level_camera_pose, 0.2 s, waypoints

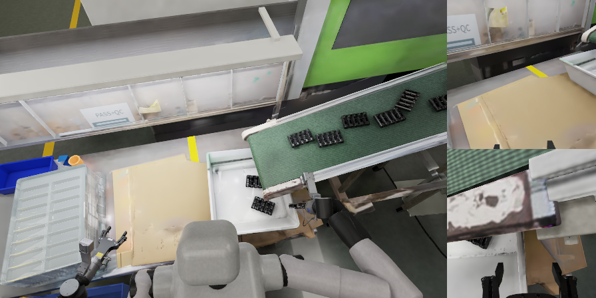R 338 1158 428, -7 93 36, 100 7 2, 69. L -479 1127 302, 25 37 90, 96 4 -29, 70. Camera 1334, -1 84 54, 100 1 0
R584790357493593536600507502069 L380782326525537590596504471070

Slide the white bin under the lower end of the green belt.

R586787356492593536600507502070 L380782326526537589596503471070
